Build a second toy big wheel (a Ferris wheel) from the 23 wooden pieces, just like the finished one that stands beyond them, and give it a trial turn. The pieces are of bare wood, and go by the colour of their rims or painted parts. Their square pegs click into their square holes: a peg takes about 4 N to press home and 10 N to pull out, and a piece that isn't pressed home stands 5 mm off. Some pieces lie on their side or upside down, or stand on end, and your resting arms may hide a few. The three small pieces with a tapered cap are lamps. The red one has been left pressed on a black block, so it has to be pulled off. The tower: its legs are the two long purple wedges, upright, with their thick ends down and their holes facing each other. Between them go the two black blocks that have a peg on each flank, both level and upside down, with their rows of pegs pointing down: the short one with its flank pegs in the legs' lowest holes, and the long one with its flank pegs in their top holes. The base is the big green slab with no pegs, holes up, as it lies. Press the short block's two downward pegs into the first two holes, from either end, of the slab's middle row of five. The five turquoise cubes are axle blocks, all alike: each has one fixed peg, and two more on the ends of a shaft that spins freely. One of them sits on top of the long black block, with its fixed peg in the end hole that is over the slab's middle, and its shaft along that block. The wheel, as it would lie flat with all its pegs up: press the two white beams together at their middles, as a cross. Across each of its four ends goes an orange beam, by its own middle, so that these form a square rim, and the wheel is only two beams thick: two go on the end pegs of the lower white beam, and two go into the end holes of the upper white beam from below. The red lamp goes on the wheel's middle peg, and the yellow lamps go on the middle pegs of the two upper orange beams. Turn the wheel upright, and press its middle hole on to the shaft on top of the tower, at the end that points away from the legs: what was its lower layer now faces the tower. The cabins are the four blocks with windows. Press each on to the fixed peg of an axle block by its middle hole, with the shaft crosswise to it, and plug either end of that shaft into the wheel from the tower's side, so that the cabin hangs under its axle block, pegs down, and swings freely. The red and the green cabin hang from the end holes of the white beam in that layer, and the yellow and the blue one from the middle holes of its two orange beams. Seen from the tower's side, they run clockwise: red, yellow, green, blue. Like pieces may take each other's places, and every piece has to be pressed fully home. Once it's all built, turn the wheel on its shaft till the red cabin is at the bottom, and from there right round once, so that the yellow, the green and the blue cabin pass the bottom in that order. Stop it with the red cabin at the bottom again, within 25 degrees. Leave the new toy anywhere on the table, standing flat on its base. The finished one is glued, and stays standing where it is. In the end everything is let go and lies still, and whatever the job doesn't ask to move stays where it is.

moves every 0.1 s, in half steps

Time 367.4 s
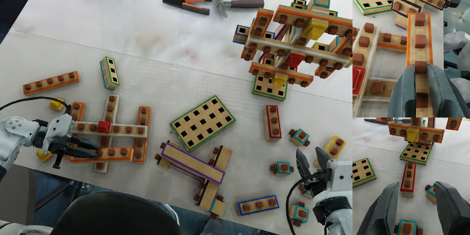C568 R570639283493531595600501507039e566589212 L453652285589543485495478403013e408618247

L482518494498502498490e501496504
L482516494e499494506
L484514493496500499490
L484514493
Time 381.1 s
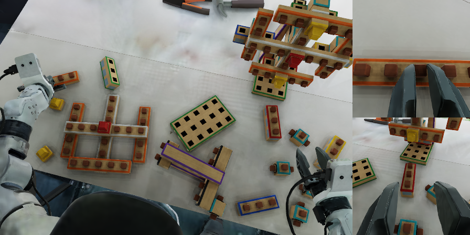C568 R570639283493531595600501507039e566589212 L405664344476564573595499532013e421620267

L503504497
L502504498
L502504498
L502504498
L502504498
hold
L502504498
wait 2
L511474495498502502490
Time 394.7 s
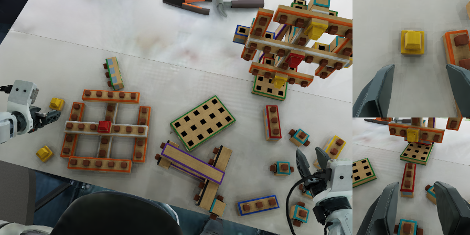C568 R570639284493531595600501507039e566589212 L413662317517579559597496478055e407615247

L489476517509502504500
L492474518511502504500
L494476520511500504500
L494474520511500504500
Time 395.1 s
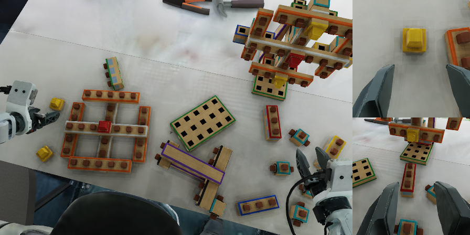C568 R570639284493531595600501507039e566589212 L412662317517579559597496477055e407615247

L496474519511500504500
L495480515509500502500
L498486511507500503500
L499494504
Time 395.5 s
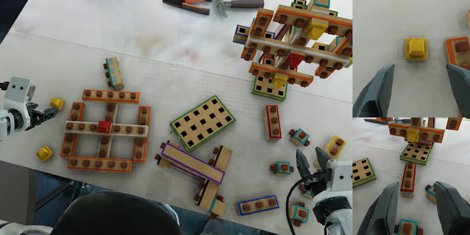C568 R570639284493531595600501507039e566589212 L412659319516577562597498477055e407614247

L498496502
hold
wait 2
L503516514
L505530523
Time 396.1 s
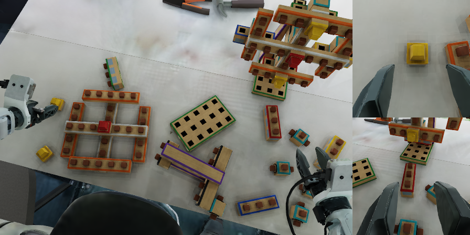C568 R570639284493531595600501507039e566589212 L412658320516576563597499477055e408614248

L503540524498502500500
L500546510494502499500
L500538508
L504532507
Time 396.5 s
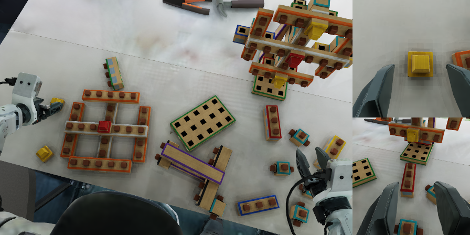C568 R570639284493531595600501507039e566589212 L412664325516576563597499477055e410618253

L506526507
L505524505
L505522505
L506520507
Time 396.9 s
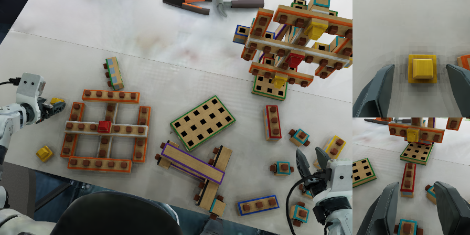C568 R570639284493531595600501507039e566589212 L413667327516576563597499477055e412620255

L508518507
L507516503
L506512499
L506508499498502500460
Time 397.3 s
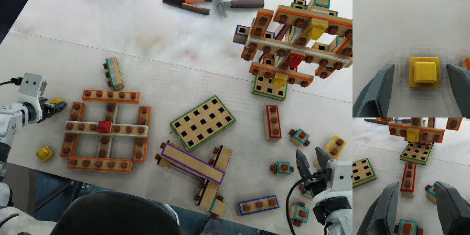C568 R570639284493531595600501507039e566589212 L412668328515576563597499477048e413621256

L508506498498502498460
L508506498498502498460
L508506498498500498470
L505506497498500498470
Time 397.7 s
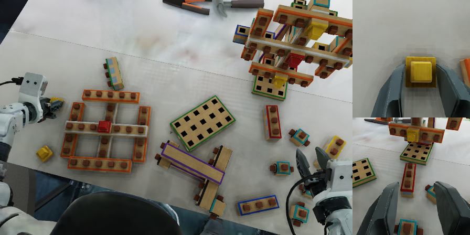C568 R570639284493531595600501507039e566589212 L413668328516576563597499477030e413621256

L505506497498500498470
L505506497
L503506497
L503504497
L503504497
L502504498
L502504498
L502504498
L502504498
L506476490502506500490
L511450485502512500490
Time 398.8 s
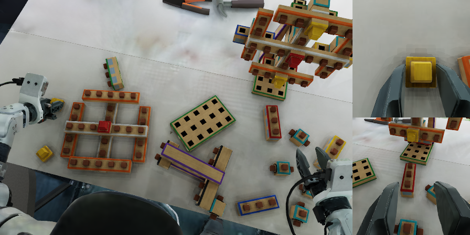C568 R570639284493531595600501507039e566589212 L414668326517578561597499475031e412620254

L526438472508526498490
L537428471518536498490
L546426469526544496490
L554420476529546494490
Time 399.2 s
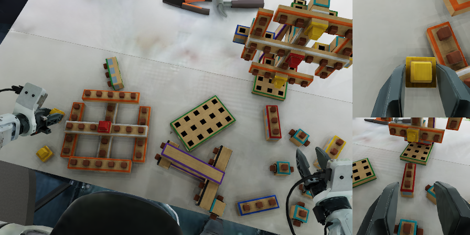C568 R570639284493531595600501507039e566589212 L418663315530577557590497456031e407613246

L555418480532548495490
L555416480532548495490
L554422478530548497490
L554426474530550497490
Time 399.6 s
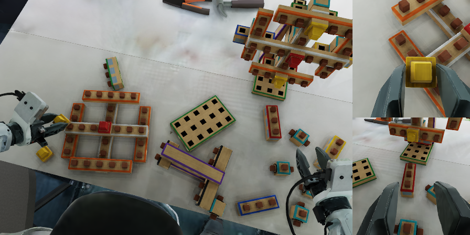C568 R570639284493531595600501507039e566589212 L426655308546570554577498436031e405609238

L548442469529548500490
L546452465527548500490
L547464463527548500490
L546474459525548501490
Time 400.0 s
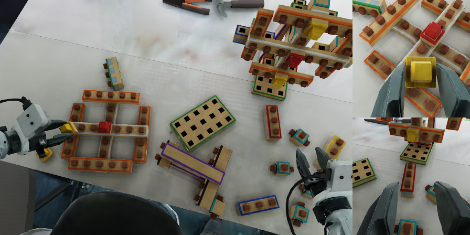C568 R570639284493531595600501507039e566589212 L435649299564562546554506416031e405610232

L545486455523548501490
L545494453523548501490
L544502449520548500490
L544506447518548500490
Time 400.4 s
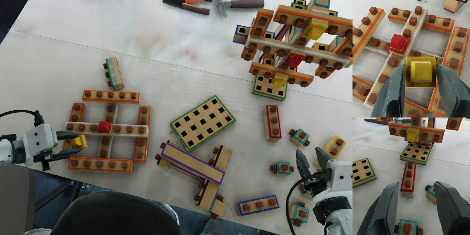C568 R570639284493531595600501507039e566589212 L442649291575557535533514407031e405613228

L530502467515532501490
L526502470513528501490
L526502470512528499490
L526502468512528499490
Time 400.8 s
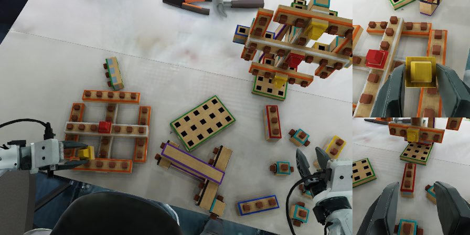C568 R570639284493531595600501507039e566589212 L448650283581555522513520403031e405615228

L518502478510520500490
L513506485508516500490
L510510490506512501490
L506512490504510501490
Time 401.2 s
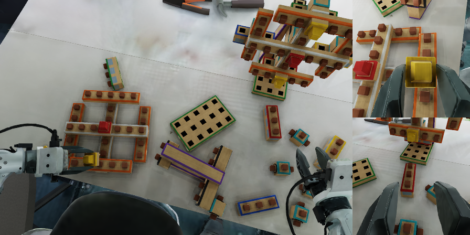C568 R570639284493531595600501507039e566589212 L450652280583554516505523403031e406617228

L504514491504508501490
L505512493504508501490
L505512493504508501490
L505510493504506501490
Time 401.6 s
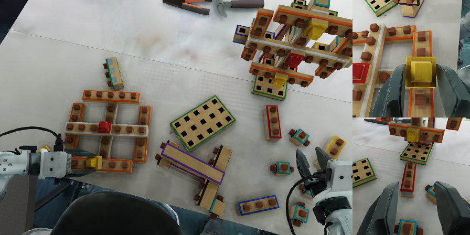C568 R570639284493531595600501507039e566589212 L451654279583554514501524403031e406618228

L503506495
hold
hold
L498496502
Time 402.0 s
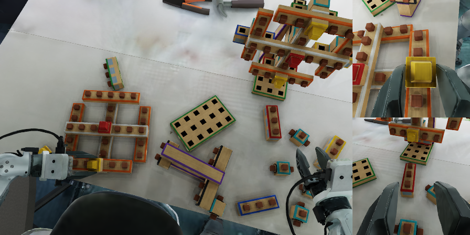C568 R570639284493531595600501507039e566589212 L452655278583554513500524403031e406619228

L498496502
L498496502
L498498502
hold
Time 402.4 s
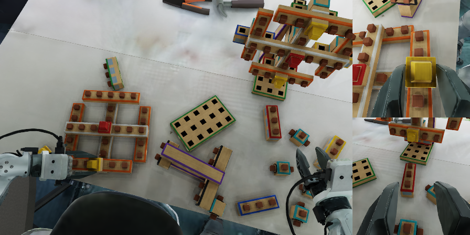C568 R570639284493531595600501507039e566589212 L452655278583553513500525403031e406619228

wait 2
L498502502
L497504503498500502490
L498510500
L500516498
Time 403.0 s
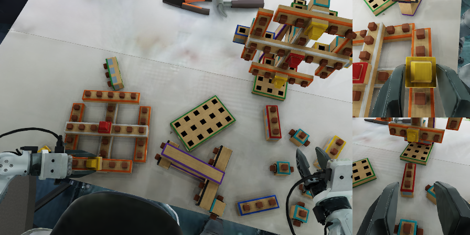C568 R570639284493531595600501507039e566589212 L451656279583554514499525403031e406619228

L502516498
L502514500
L504508499
L506506501
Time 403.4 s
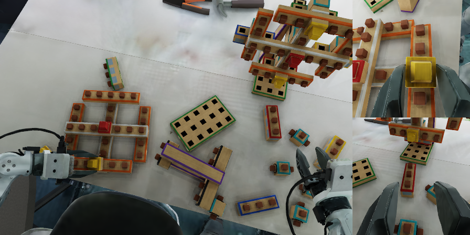C568 R570639284493531595600501507039e566589212 L451657279583555513499525403031e407620229

L507504503
L509504504
L507504505
L507504503
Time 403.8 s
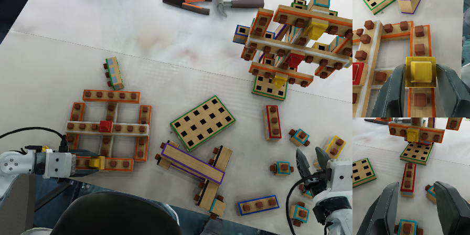C568 R570639284493531595600501507039e566589212 L452657280583554513498525403031e407620230

L505506503
L505504505
L503504503
L502506502
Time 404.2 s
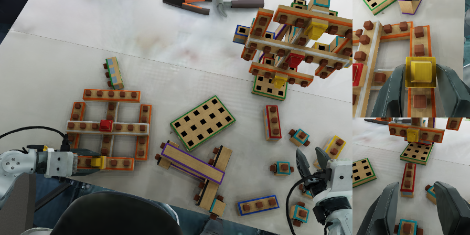C568 R570639284493531595600501507039e566589212 L453657280583554513498525403031e407620231

L502506502488498511490
L502508502479498523490
L502508502472496529490
L502508502470496529490
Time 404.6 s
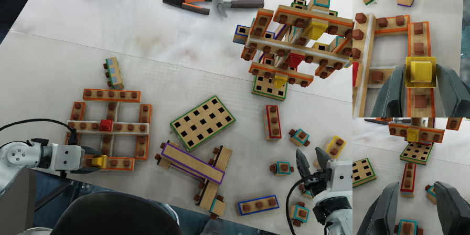C568 R570639284493531595600501507039e566589212 L454658281575566506495515401031e405615235

L502508502470496529490
L502510500468496530490
L497508495478494519490
L494506491488496509490
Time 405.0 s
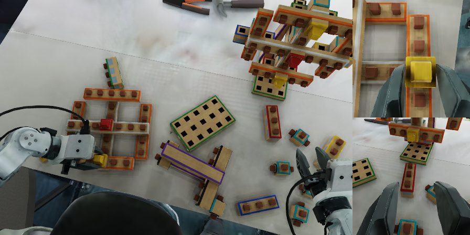C568 R570639284493531595600501507039e566589212 L454659282564577497496500400031e406609242

L496504491494498501490
L499500496
L499500496
L499502496
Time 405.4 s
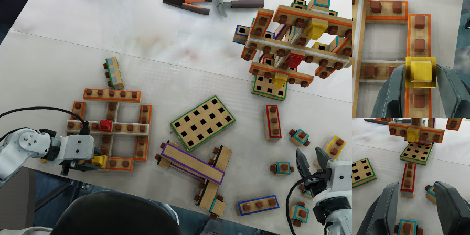C568 R570639284493531595600501507039e566589212 L454659281564577497496500400031e405609241

L499502496
L499500496
hold
hold
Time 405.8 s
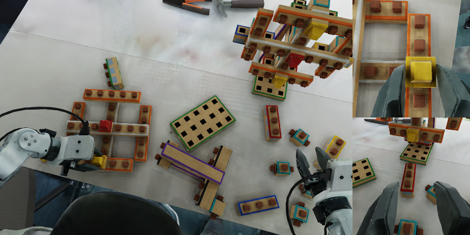C568 R570639284493531595600501507039e566589212 L453659281564577496496499400031e405609242

L498504498
L496508499498498502490
L496512499
L493516497497496505490
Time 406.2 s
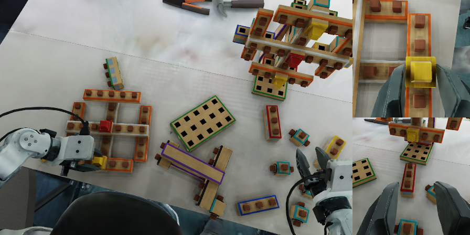C568 R570639284493531595600501507039e566589212 L453659281564577496496498400031e405609242

L491520496497496505490
L489522496495496505490
L489520494495496505490
L491516496497496505490
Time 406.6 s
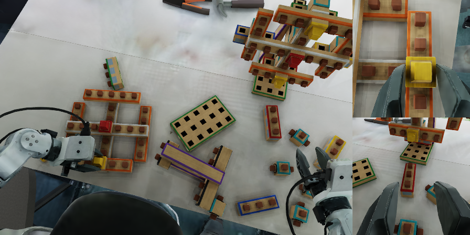C568 R570639284493531595600501507039e566589212 L453660281564577495496498400031e406610242

L491516496497496505490
L496508499498498502490
L500502500502500498490
hold
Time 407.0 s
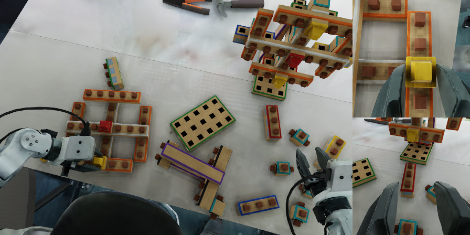C568 R570639284493531595600501507039e566589212 L453660281564577495495498400031e406610242

hold
L500504500
L500504500
L500504500
L500504500
L500504500
L500504498
L496504499498496502504
L493504497497496505500
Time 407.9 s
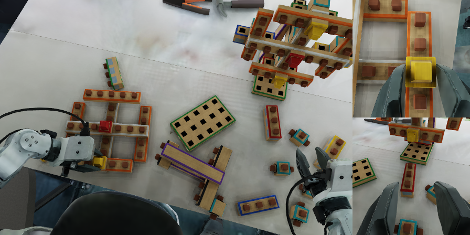C568 R570639284493531595600501507039e566589212 L453660281564577496496498400031e406610242

L489512496495496507500
L487518497495496507500
L485522495493494508500
L487520495493494508500
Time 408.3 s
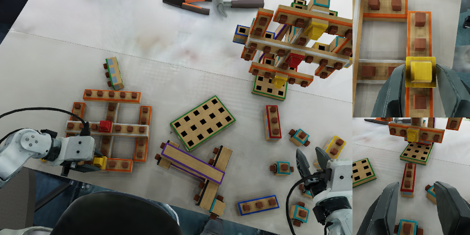C568 R570639284493531595600501507039e566589212 L453660281564577495495498400031e406610242

L489518494495496507500
L495508497498498502500
L500498502502500498500
hold
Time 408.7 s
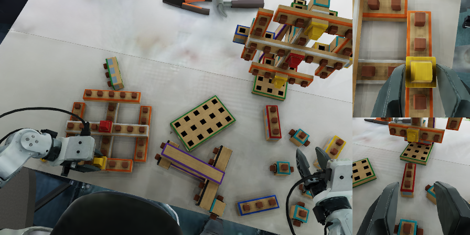C568 R570639284493531595600501507039e566589212 L453660281564577495495498400031e406610242

hold
hold
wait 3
L498502500500498502490
hold
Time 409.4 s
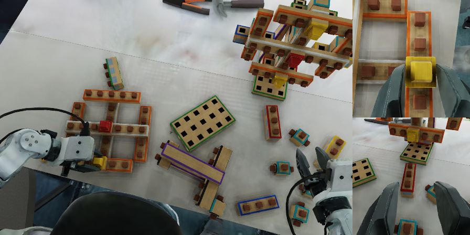C568 R570639284493531595600501507039e566589212 L453660281564577496495498400031e406610242

hold
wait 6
L498498500
L498494500
L498492502
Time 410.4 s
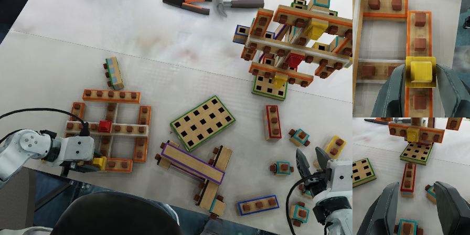C568 R570639284493531595600501507039e566589212 L453660281564577496496498400031e405610242

L500490502
L503492503
L503492503
L503492503
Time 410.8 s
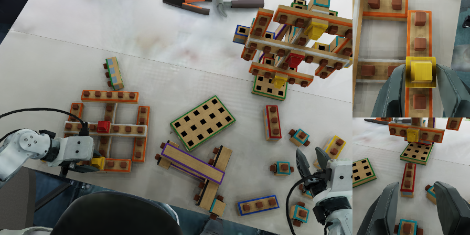C568 R570639284493531595600501507039e566589212 L452660281563578496497497400031e405609241

L505492503
L505492505
L505494505
L505494503
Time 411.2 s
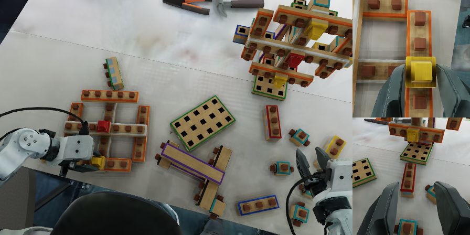C568 R570639284493531595600501507039e566589212 L452660281563578496497497400031e405609242

hold
hold
hold
L502504502502502498526
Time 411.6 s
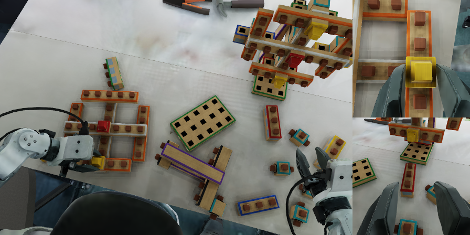C568 R570639284493531595600501507039e566589212 L453660281563578496497497400031e405609242

L502510500502502498526
L498512498500500500516
L493512497
L473482500
